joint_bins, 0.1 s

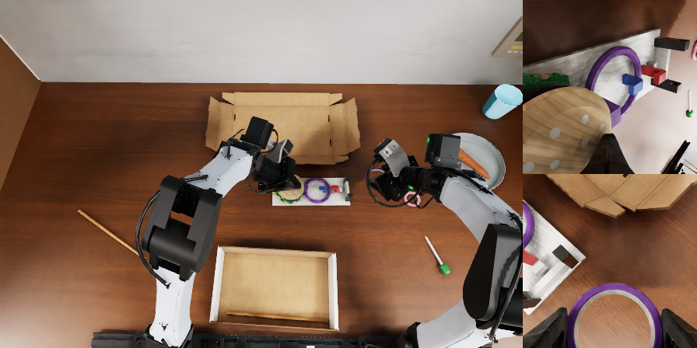R joints -8 104 62 -22 -28 -45, 411 -230 73, 45 41 -79, 68 -73 0, 59. L joints -20 125 86 -33 43 -26, 388 -21 58, -5 -72 -69, -2 -69 72, 0. Camera 42 55 868, 42 2 -91, 2 -100 -1

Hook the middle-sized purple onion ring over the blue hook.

132 132 137 115 129 117 138 128 128 128 129 128 128 0
